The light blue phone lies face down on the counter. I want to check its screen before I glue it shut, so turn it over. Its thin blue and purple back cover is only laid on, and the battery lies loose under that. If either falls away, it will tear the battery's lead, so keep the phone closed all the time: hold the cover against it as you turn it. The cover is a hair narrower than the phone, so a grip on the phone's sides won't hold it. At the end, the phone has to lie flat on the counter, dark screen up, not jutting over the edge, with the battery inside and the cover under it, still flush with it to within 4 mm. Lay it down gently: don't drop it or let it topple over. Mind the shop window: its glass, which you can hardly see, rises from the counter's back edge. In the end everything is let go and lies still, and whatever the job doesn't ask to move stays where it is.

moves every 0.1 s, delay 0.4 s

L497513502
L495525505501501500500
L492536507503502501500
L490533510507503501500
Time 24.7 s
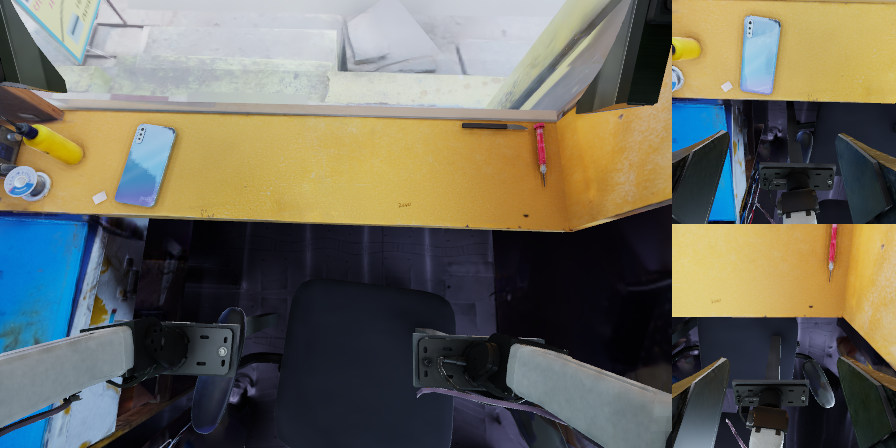C577 R566566296498590544600504497087 L419566302506587550600495497087

L490528513511505502500
L491527517512505501500
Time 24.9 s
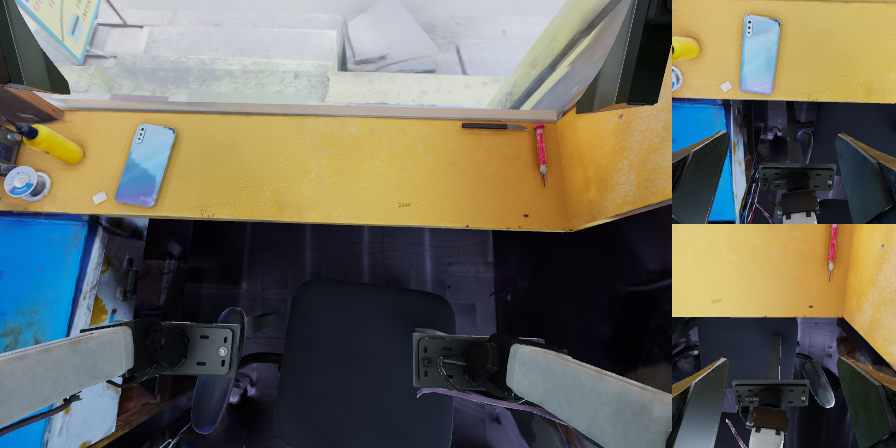C577 R566566296498590544600504497087 L419569302506588548600495498087

L491528518512506501500
L491528519511506501500
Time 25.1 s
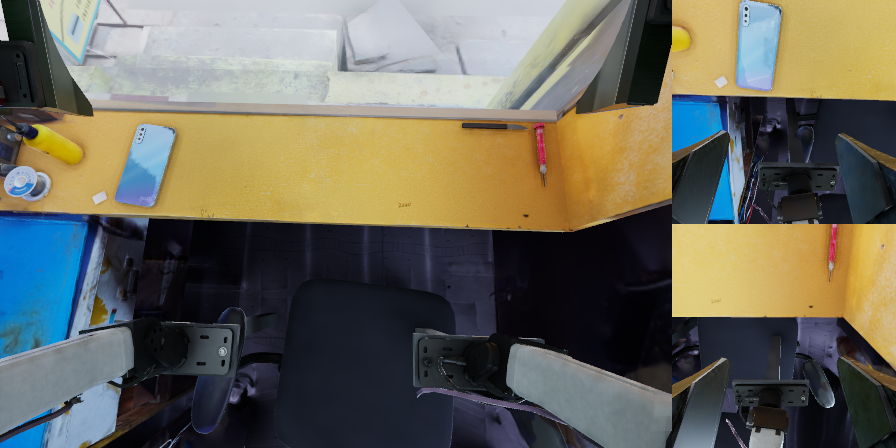C577 R566566296498590544600504497087 L418578301506590544600494498087

L491528519511506501500
L492528519512506501500
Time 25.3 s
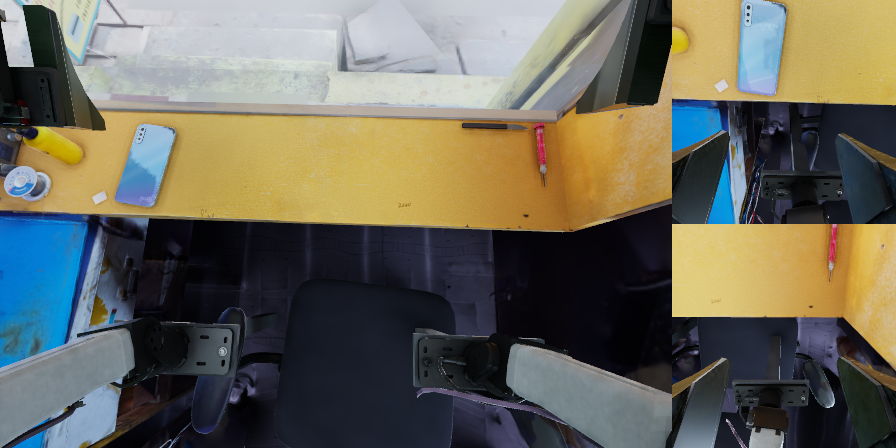C577 R566566296498590544600504497087 L416584302506589545600495497087

L492528519512506501500
L491528519512506501500
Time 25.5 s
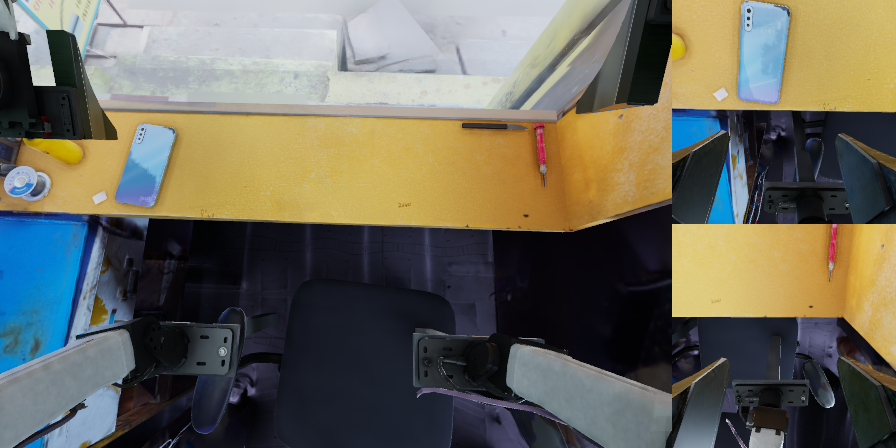C577 R566566296498590544600504497087 L414592303506589546600495496087

L491527520512506501500
L491528520511506501500
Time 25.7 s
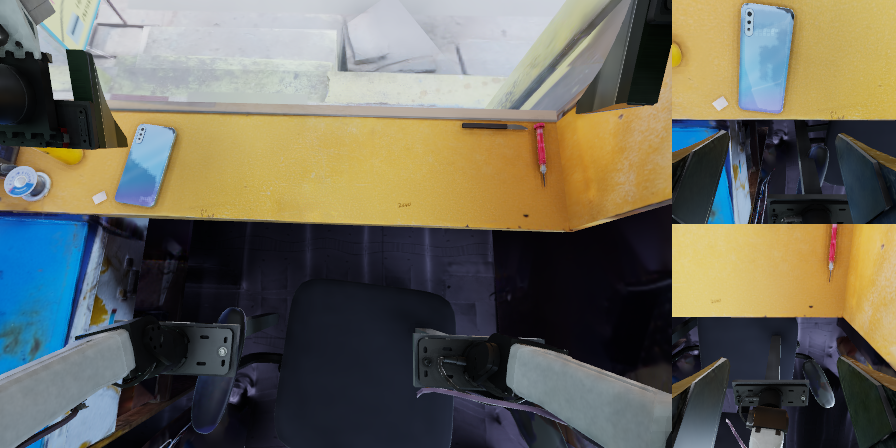C577 R566566296498590544600504497087 L413599304507588547600495494087

L491529520510506501500
L492529520509506501500
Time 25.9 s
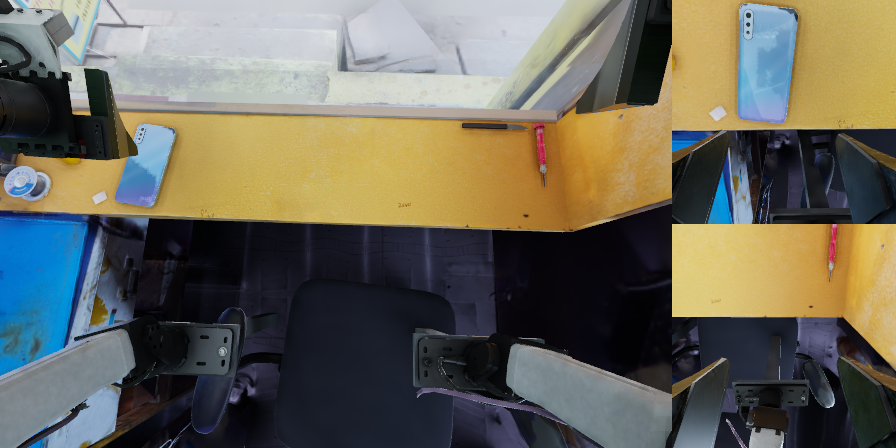C577 R566566296498590544600504497087 L412606305507588548600496493087

L493526518508506501500
L494520517507505501500
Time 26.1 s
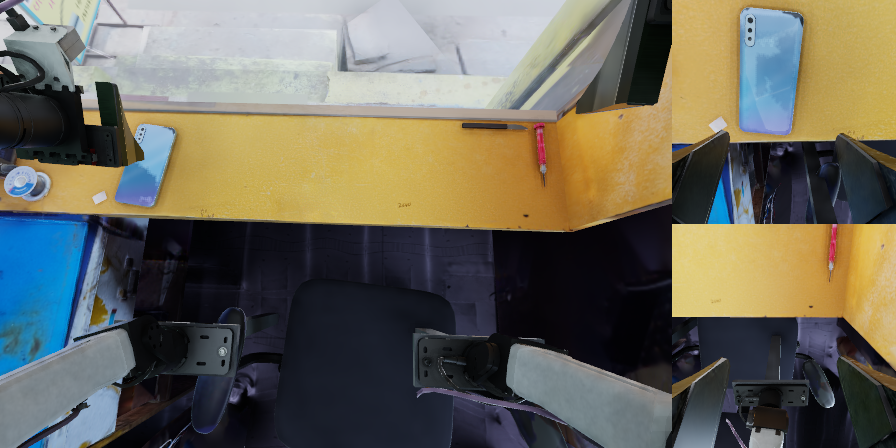C577 R566566296498590544600504497087 L410612306508586550600496492087

L495514516507505500500
L496511513506504500500
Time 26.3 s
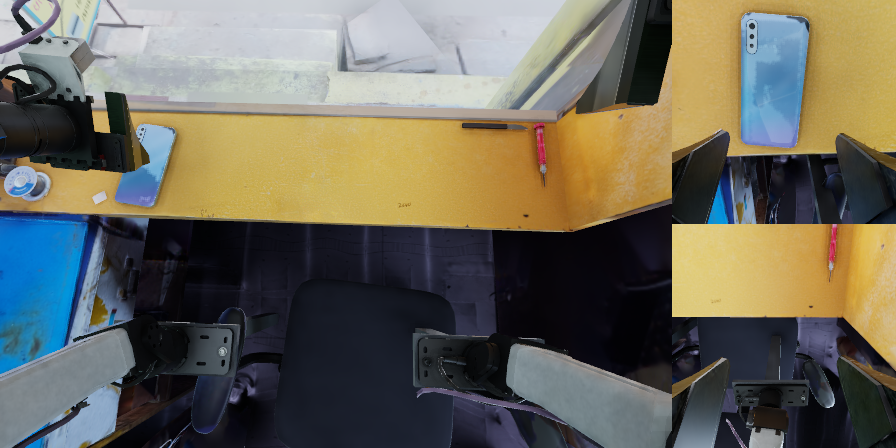C577 R566566296498590544600504497087 L409617307508585552599497490087

L497510510505504499500
L498510508504503499500
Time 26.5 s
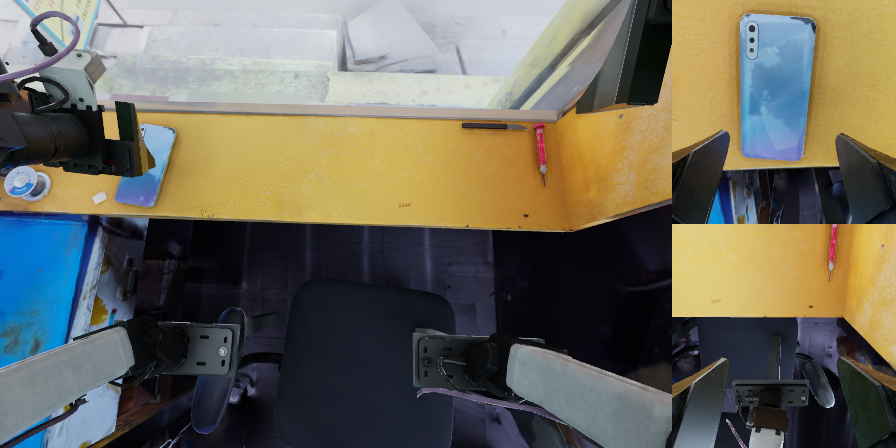C577 R566566296498590544600504497087 L408622308508584553599498488087

L499509507504503499500
L499509506503503499500
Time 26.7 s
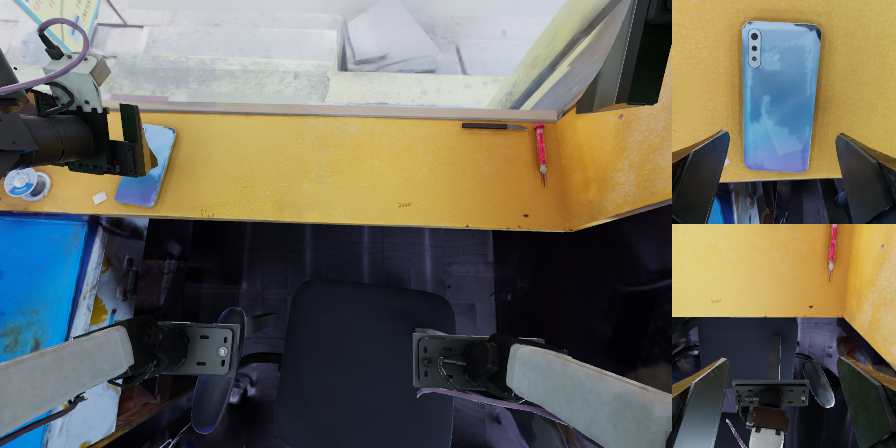C577 R566566296498590544600504497087 L407625310508583554599498487087

L499509506503503499500
L499508505503503499500
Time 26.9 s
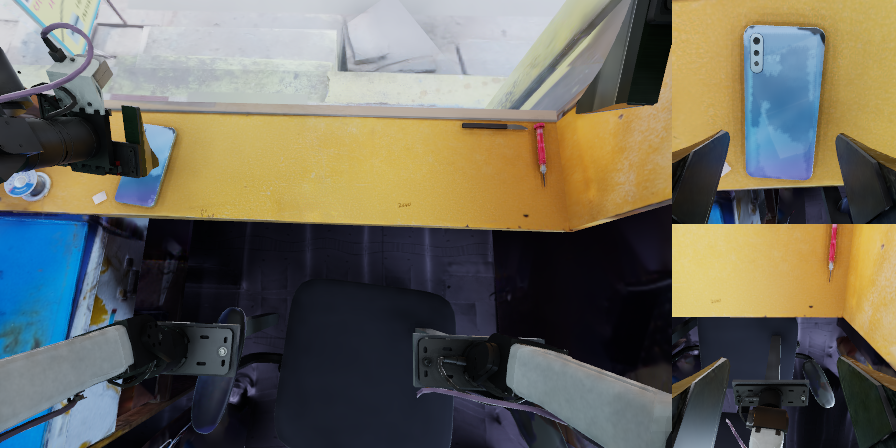C577 R566566296498590544600504497087 L406626311508583556599499487087

L500506504502503499500
L501503503502503499500
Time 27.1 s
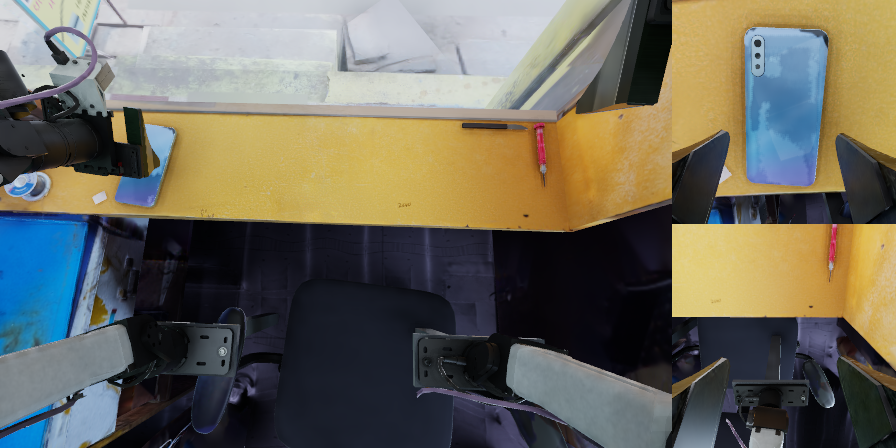C577 R566566296498590544600504497087 L406628311509582556599499486087

L501501504502502499500
L501501503502502499500
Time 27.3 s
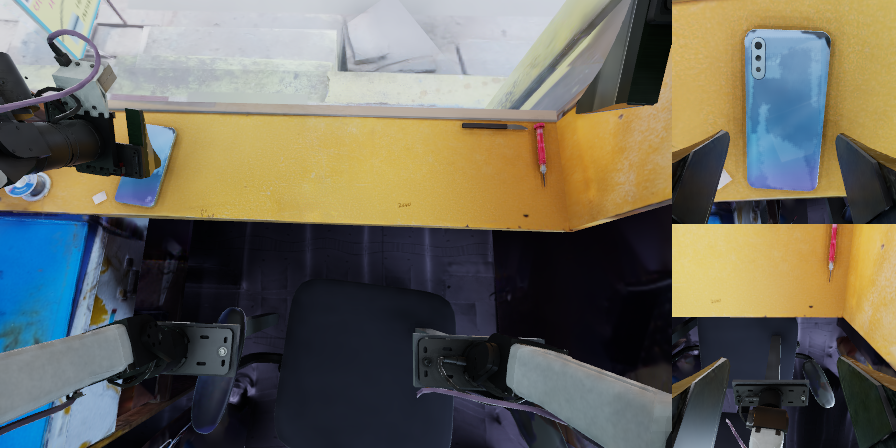C577 R566566296498590544600504497087 L406629312509582557599499486087

L501501502502502498500
L501501502501502498500
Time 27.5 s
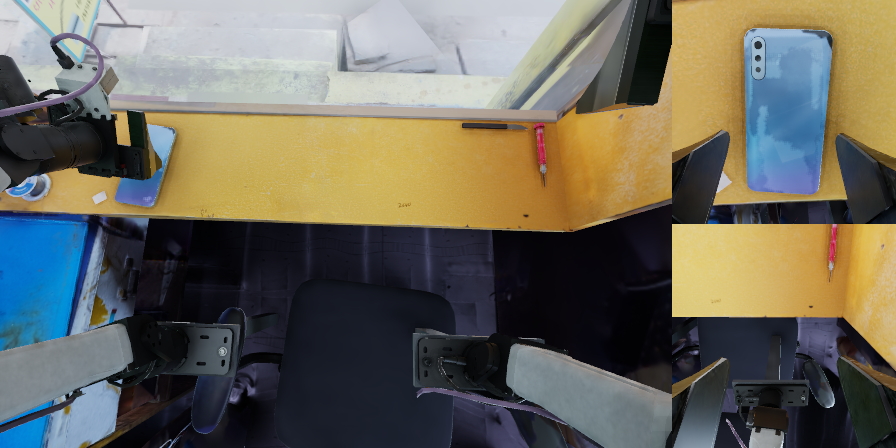C577 R566566296498590544600504497087 L406630312509582557599500486087

L502502501
L502501501
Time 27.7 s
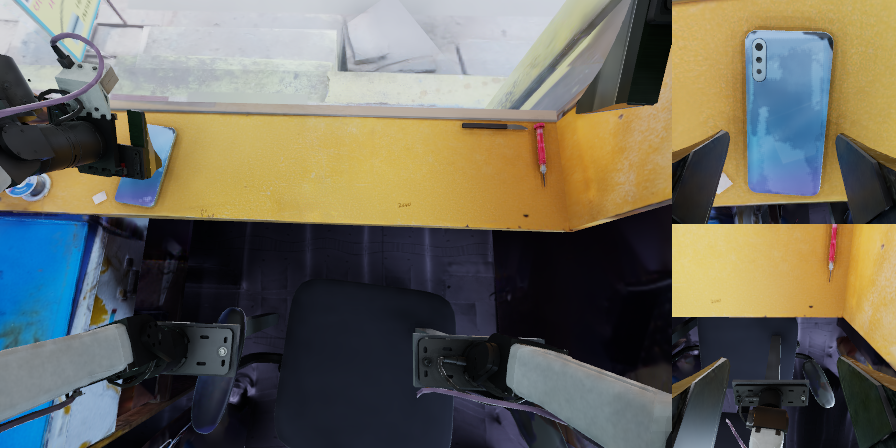C577 R566566296498590544600504497087 L406630312508582557599500486087

hold
hold
